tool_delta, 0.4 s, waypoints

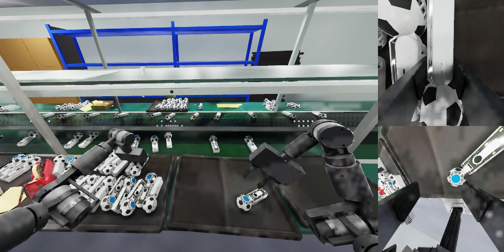R 266 464 342, -47 88 7, 80 46 -39, 63. L -326 595 564, 7 95 30, 99 -2 -17, 29. Base. Camera 637, -1 49 87, 100 2 0

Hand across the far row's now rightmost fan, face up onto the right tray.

R500500500500500500501 L503500493500500500471 B500500500
